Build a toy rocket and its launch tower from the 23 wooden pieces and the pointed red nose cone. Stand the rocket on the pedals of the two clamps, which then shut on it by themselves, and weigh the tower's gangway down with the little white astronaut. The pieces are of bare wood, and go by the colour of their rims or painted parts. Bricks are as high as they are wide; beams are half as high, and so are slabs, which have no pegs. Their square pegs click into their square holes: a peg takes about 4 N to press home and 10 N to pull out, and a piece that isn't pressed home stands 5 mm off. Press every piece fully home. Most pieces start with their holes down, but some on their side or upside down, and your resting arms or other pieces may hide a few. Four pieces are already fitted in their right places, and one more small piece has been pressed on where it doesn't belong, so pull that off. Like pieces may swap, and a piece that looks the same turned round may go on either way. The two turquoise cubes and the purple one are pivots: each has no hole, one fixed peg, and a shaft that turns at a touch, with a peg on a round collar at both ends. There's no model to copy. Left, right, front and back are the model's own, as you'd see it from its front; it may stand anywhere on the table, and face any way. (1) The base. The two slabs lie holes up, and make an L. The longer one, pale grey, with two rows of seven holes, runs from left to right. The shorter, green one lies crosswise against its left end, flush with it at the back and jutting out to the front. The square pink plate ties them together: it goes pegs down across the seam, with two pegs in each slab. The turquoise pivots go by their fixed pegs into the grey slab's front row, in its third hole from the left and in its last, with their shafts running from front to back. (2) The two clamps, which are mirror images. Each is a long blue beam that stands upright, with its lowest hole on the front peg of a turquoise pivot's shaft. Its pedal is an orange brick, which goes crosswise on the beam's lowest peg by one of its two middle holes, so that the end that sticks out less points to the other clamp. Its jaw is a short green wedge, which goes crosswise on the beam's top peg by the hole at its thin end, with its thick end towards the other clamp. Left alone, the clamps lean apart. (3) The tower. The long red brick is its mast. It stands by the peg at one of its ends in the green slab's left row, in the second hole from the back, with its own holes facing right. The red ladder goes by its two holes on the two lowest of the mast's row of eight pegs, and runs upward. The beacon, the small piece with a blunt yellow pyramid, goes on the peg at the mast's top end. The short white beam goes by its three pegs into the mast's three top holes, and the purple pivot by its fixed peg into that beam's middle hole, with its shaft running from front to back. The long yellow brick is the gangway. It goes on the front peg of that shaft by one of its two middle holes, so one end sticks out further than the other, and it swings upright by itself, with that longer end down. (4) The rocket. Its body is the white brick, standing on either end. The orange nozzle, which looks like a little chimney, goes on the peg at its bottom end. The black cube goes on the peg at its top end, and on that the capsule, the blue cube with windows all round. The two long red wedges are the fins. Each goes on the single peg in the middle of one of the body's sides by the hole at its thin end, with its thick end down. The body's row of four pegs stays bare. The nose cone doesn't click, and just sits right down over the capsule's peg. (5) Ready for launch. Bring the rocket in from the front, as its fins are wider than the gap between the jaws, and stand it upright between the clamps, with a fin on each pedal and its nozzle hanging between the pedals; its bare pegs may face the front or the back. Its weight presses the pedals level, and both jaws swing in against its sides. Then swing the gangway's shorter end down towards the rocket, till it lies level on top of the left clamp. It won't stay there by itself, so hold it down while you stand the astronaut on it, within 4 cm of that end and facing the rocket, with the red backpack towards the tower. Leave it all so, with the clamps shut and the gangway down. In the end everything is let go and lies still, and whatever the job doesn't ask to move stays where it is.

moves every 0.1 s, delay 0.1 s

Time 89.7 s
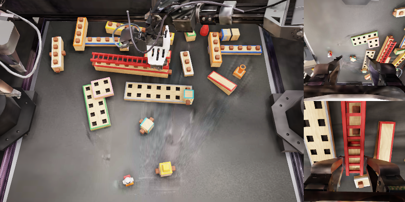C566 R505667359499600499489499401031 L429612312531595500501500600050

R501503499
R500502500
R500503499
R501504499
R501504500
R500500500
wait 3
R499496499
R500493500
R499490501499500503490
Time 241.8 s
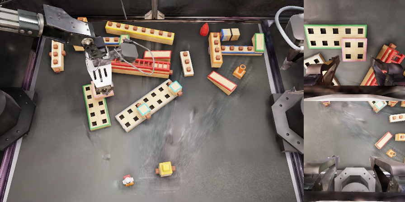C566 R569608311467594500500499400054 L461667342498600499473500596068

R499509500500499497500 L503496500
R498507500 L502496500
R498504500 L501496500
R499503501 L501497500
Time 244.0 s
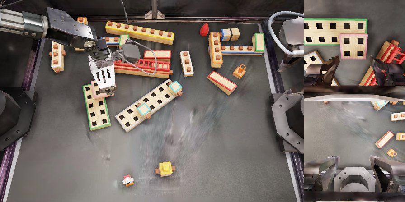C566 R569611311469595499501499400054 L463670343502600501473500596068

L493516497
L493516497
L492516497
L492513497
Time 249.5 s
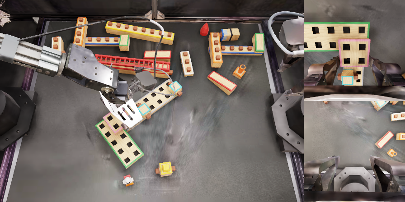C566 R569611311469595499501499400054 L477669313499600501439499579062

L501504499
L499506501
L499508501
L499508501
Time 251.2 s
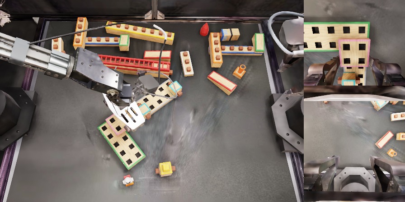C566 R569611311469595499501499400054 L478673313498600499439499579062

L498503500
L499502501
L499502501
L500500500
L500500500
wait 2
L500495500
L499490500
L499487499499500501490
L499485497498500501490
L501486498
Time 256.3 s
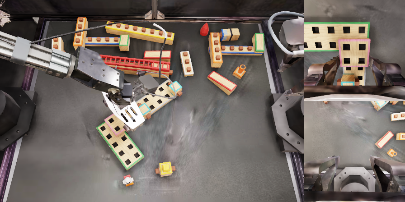C566 R569611311469595499501499400054 L477673312495600497439499579062

L500501500
L501501500
L501502500
L500503500
L500500500
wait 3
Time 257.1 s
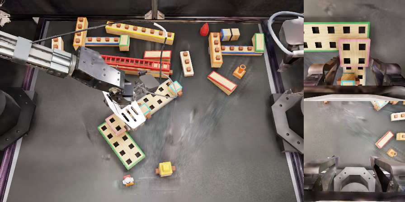C566 R569611311469595499501499400054 L478673313496600497438499579062

hold
L500495499
L500489499
L498487498
L498486496
L500488496
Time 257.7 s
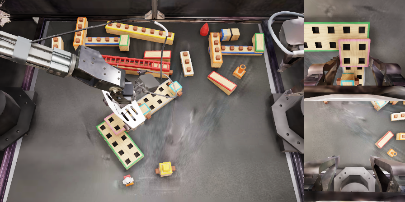C566 R569611311469595499501499400054 L477672313494600497438498579062

L501491497
L501495498
L501496498
L501498498
L501499497
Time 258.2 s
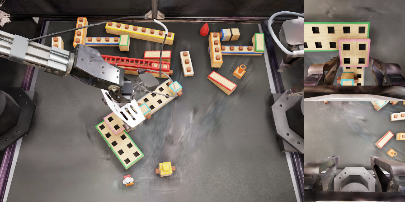C566 R569611311469595499501499400054 L477671313494600497438499579062

L500499497
L499499497
L498499497
L498499497
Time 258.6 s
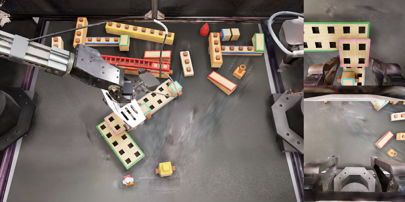C566 R569611311469595499501499400054 L477671313495600497438499579062

L498499497
L498499497
L498499498
L498499499
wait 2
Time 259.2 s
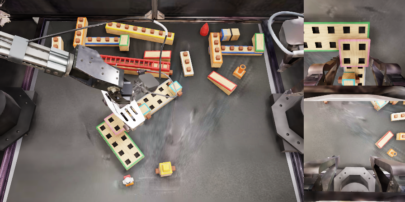C566 R569611311469595499501499400054 L477671312495600497438499579062

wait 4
L500501502
L499501502
L499501502
L501501502
L500502502
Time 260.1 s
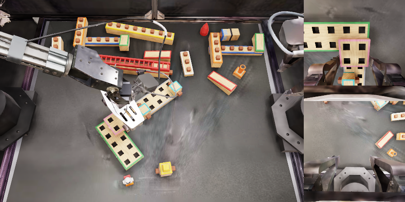C566 R569611311469595499501499400054 L477671312496600497439499579062

L501503502
L500504501
L500506501
L500505502
L501505503
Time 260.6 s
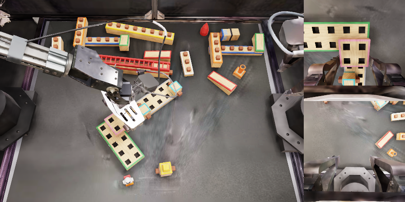C566 R569611311469595499501499400054 L477671312497600498438500579062

L500505503
L501505503
L501505504
L501506503
L501506503
L501506503
L501506503
L501506503
L501506503
L501504503
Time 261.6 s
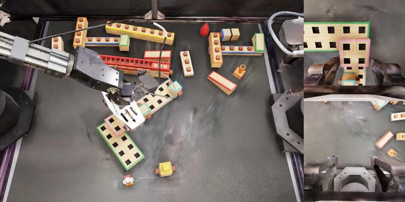C566 R569611311469595499501499400054 L477673312496600498439499579062

L501503502
L501502501
L502501500
L501502500
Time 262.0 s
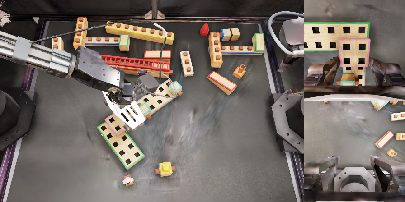C566 R569611311469595499501499400054 L477673313496600497439499579062

L500503500
L499502500
L499501499
L499502500
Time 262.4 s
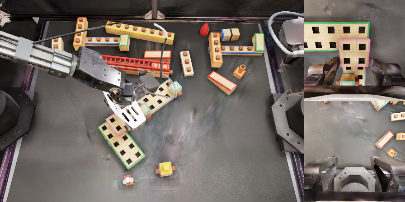C566 R569611311469595499501499400054 L478674313496600498438499579062

L499502499
L499502499
hold
L498501499
hold
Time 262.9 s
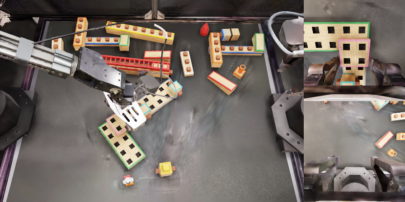C566 R569611311469595499501499400054 L478675313496600498438499579062

L498501499
L498501499
hold
L498501499
hold
L498502499501499500490
L497504499502499501490
L497505499
L495507499501500502490
L494509499501500503490
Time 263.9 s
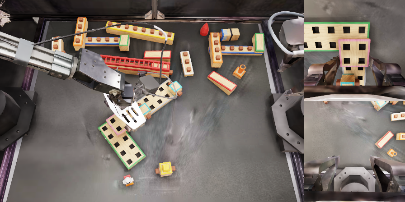C566 R569611311469595499501499400054 L478675313496600499438499579062

L494510500501499503490
L493511500500499503490
L492513500500500504490
L492512499500500504490
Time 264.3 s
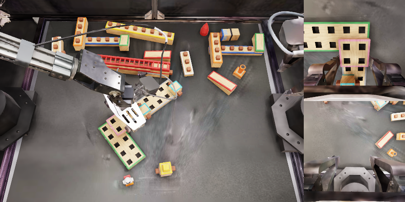C566 R569611311469595499501499400054 L478676313496600499438498579063

L491512499500499504490
L500500500500500500490
hold
L498502500
L498502500
L499502500
L499502499
hold
L500501500
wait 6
L499501500500500500514
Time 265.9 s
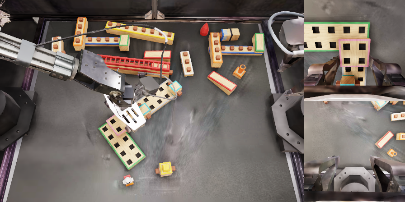C566 R569611311469595499501499400054 L478676313496600499438498579063

L499501500500500500507
L500501500500500500506
hold
L501498500
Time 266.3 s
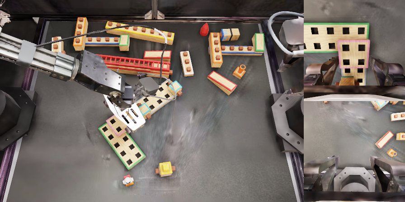C566 R569611311469595499501499400054 L477677313495600499438498579068

L501498499
L501499500
L501498500
L502488499
L503477498499498499500
L505467487496490498500
L509461476493482496500
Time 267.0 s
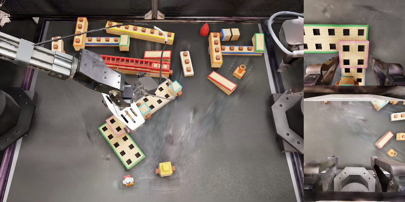C566 R569611311469595499501499400054 L476674312494600498436498577068

L509466463489474496500
L509473453486469496500
L509479449483467497500
L508482449482467499500
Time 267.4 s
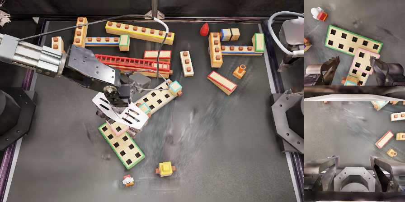C566 R569611311469595499501499400054 L478665300499599483414508550068

L506491452482467502500
L504499454483466504500
L503504460484468505500
L502506464486471505500
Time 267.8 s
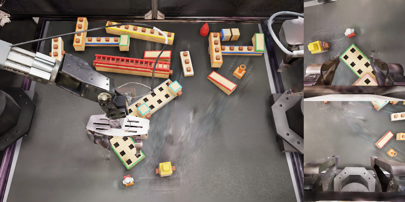C566 R569611311469595499501499400054 L480662284508593464401511507068

L502506473488476505500
L501507478490479506500
L499508484492484506500
L499507488494487505500
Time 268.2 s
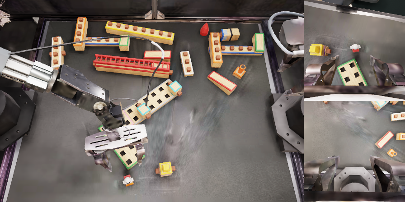C566 R569611311469595499501499400054 L481664275515588455403504476068

L498505492497493503500
L498504496499497502500
L498504497
L498504498
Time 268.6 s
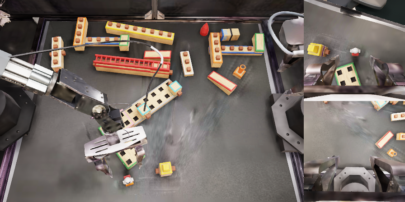C566 R569611311469595499501499400054 L481664273517587453405501468068

L497503498
L498503498
L498503498
L499502500
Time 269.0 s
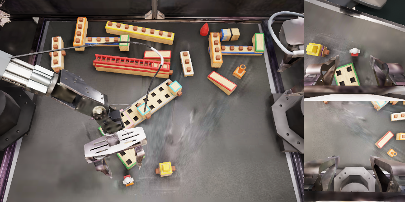C566 R569611311469595499501499400054 L481665272516587453405500468068

hold
hold
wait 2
L501508495500501500488
L502514493500501500488
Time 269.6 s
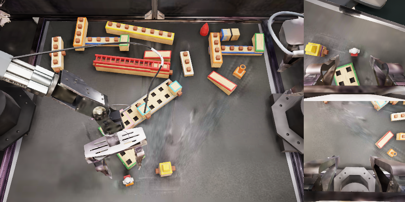C566 R569611311469595499501499400054 L481666272515587453405499468066

L503516491500501500493
L504512491
L504509493
L505507494
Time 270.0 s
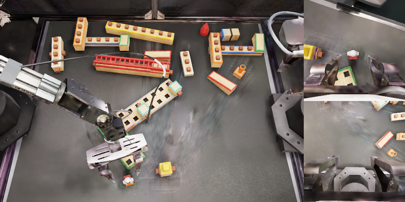C566 R569611311469595499501499400054 L481671269514587453405498468057

L505505495
L505505495
L506504495
L506504495
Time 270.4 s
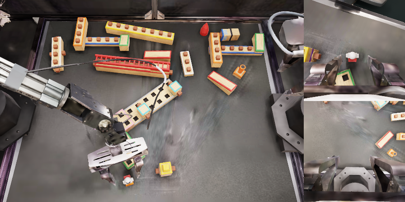C566 R569611311469595499501499400054 L481674268514587453405497468057

L505501496
L506499497
L506496498
L506496498500501497500
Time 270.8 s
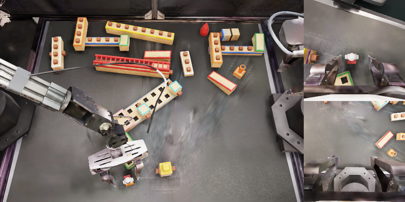C566 R569611311469595499501499400054 L481676267513587453405497468057

L506496498
L506496499
L504496499
L503497499
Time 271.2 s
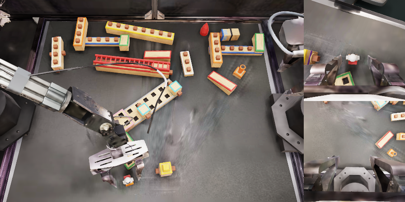C566 R569611311469595499501499400054 L482676267514587453405499468057

L502498500
L501498499
L501498499
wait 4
L500499500500501500460
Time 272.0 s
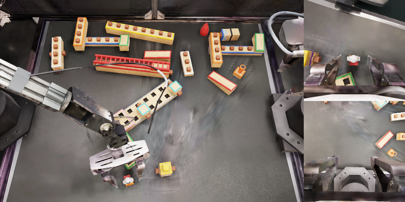C566 R569611311469595499501499400054 L482675267515587453405499469057

L500499500500500500460
L501500500500500500460
L500500500500500500473
L501499501500500500473
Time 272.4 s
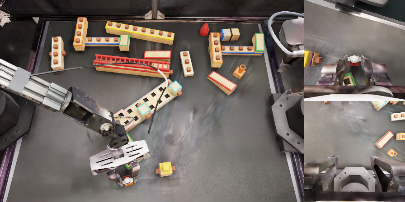C566 R569611311469595499501499400054 L483675267515587453405499469028

L500500500500500500473
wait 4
L499488500500502499490
L498476499501504499490
L494469497504514495490
L489469496508523491490
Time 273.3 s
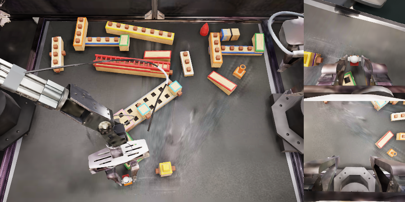C566 R569611311469595499501499400054 L481669267514587453403502475028

L485480493510533488490
L482491492512538487490
L481498494512539487490
L482499496512539488490
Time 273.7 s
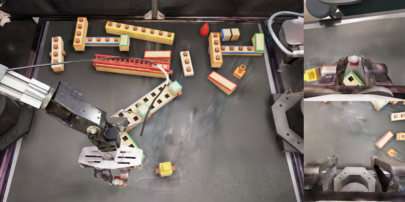C566 R569611311469595499501499400054 L476665265509591459402516513028

L482500498512540489490
L481501499512540489490
L482501500512540489490
L482502501512540490490
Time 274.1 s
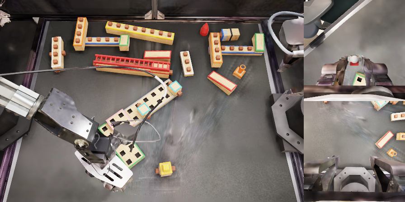C566 R569611311469595499501499400054 L471664263506595469424525560028

L483501502512541491490
L484500503512541491490
L485500503512541492490
L486499504511540492490
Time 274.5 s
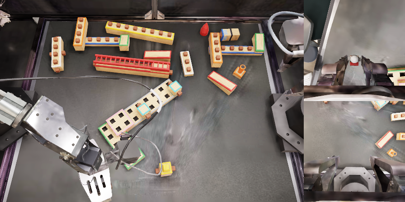C566 R569611311469595499501499400054 L466664264505598480468521592028

L487499504512541493490
L488498505512541493490
L488499505513541494490
L490500505513540494490
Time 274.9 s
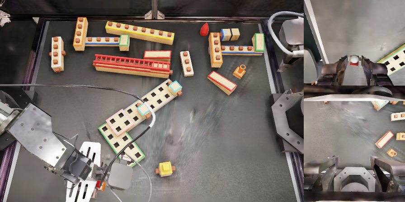C566 R569611311469595499501499400054 L462663264507599491519508598028

L491502505513540495490
L492503505513541496490
L493504505514541496490
L494504505514540496490
